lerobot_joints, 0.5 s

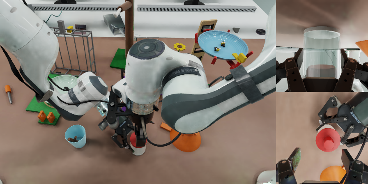R joints 1 12 72 -130 -17 133 -6, 156 -22 168, -1 1 -100, 100 3 -1, 70. L joints -31 35 -25 -124 -76 133 -29, 170 -25 42, -60 -62 -50, 72 -69 0, 64. Camera -134 6 728, 65 -4 -76, -2 -100 3
{"right_j1.pos": 0.8, "right_j2.pos": 12.3, "right_j3.pos": 72.0, "right_j4.pos": -129.5, "right_j5.pos": -17.0, "right_j6.pos": 133.3, "right_j7.pos": -5.9, "right_grip.pos": 83, "left_j1.pos": -31.2, "left_j2.pos": 35.4, "left_j3.pos": -24.7, "left_j4.pos": -123.6, "left_j5.pos": -76.2, "left_j6.pos": 133.5, "left_j7.pos": -29.2, "left_grip.pos": 75}

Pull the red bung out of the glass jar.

{"right_j1.pos": 8.6, "right_j2.pos": 18.9, "right_j3.pos": 62.4, "right_j4.pos": -129.3, "right_j5.pos": -26.2, "right_j6.pos": 136.2, "right_j7.pos": 0.7, "right_grip.pos": 83, "left_j1.pos": -31.2, "left_j2.pos": 35.2, "left_j3.pos": -24.7, "left_j4.pos": -123.9, "left_j5.pos": -76.2, "left_j6.pos": 133.5, "left_j7.pos": -29.2, "left_grip.pos": 27}
